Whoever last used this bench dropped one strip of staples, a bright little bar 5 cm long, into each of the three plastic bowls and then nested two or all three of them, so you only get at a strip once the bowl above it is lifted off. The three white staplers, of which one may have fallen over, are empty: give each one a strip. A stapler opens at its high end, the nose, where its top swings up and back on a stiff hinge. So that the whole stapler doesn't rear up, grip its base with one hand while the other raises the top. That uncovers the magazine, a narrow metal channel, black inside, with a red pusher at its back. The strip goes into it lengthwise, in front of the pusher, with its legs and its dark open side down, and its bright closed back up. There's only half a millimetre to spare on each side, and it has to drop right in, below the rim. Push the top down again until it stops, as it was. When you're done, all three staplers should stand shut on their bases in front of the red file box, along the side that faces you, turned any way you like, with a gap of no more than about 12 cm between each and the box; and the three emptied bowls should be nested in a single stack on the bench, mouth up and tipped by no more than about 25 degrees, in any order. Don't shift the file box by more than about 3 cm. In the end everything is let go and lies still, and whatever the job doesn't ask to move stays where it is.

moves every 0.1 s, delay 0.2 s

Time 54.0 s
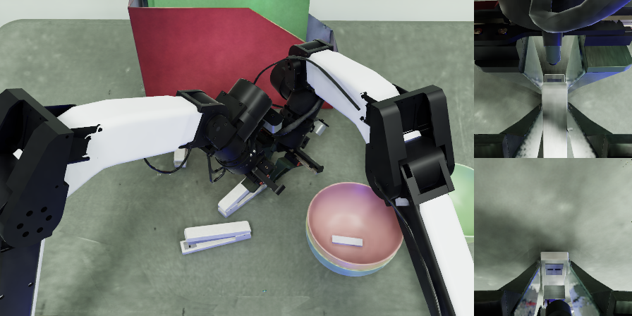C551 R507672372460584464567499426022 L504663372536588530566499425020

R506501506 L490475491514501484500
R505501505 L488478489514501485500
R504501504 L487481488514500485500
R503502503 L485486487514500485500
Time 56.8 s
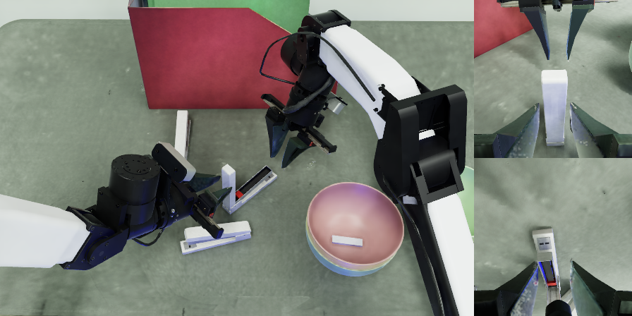C551 R515658375468590472555493417026 L491651360569541559565499424027

R507473489502512493500
R508478487503511493500
R512484482502513492500
R515484480503514492500
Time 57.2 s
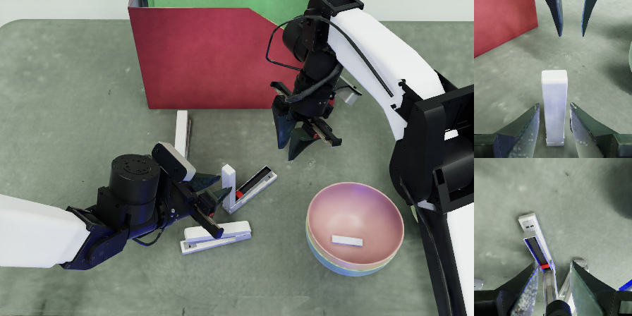C551 R518651370475594476542489410026 L491652360569541559565499424027

R514485479505514493500
R515491479505514493500
R515493479505515493500
R515495479505515494500
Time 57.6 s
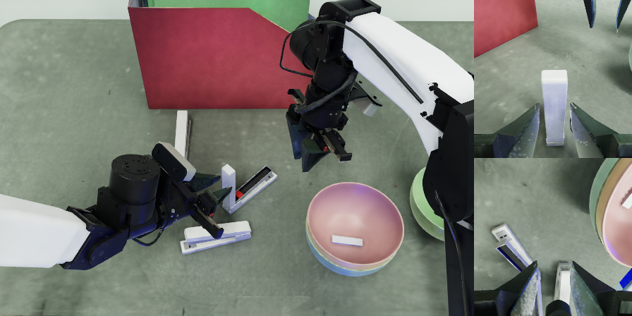C551 R524647360482597483526488404026 L491652360569541559565499424027

R515496479505515494500
R515498479506514494500
R515499479506514494500
R509498488504510497500
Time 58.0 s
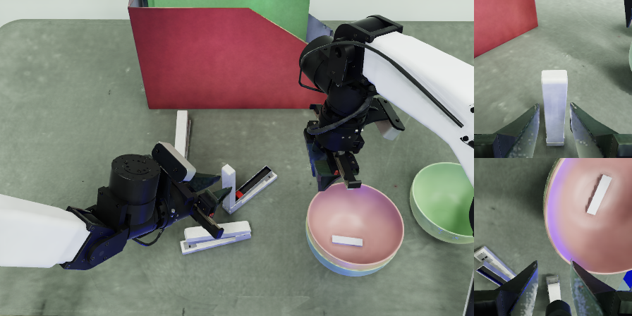C551 R530648351490599490509491401026 L491652360569541559565499424027

R507498491504509498500
R508500489504509497500
R509500487504509497500
R505498493504507499500
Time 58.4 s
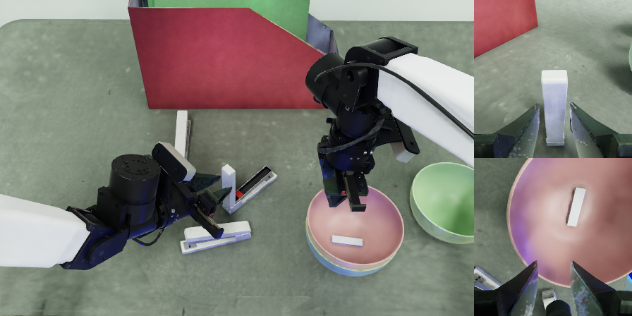C551 R533649346494600494500494400026 L491652360569541559565499424027

R504499495504506499500
R503499495503505499500
R504500494503505499500
R504500495503505500500
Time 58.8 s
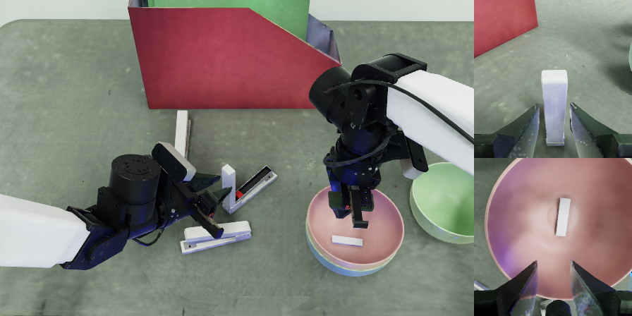C551 R535650343497600497493497400026 L491652360569541559565499424027

R503499496503505500500
R503499496503505500500
R503499496503504500500
R502497498502503500500
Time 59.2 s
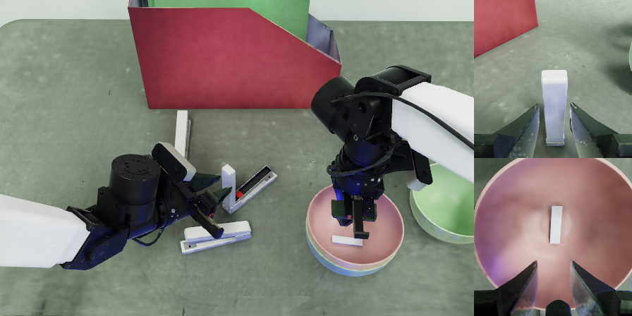C551 R536652341498600499488499401026 L491652360569541559565499424027

R500496500
R499496500
R499496500
R500496500
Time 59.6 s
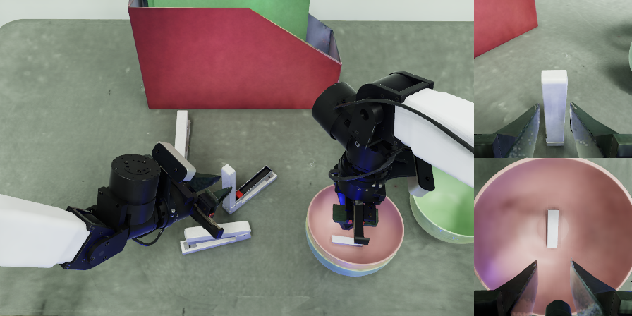C551 R537652341499600500487500401026 L491652360569541559565499424027

R500496500
R500497500
hold
hold
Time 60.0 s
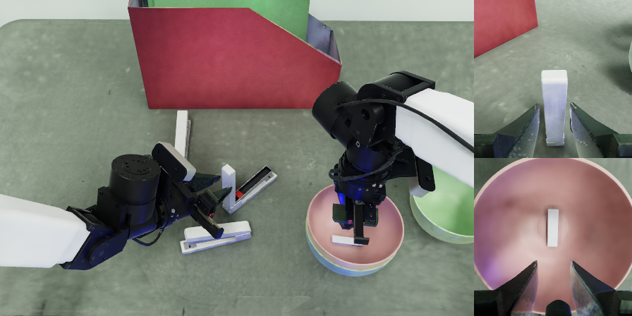C551 R536651341499600501486500401026 L491652360569541559565499424027

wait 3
R500509501
R500519501
R500526501
R499525502500500502500
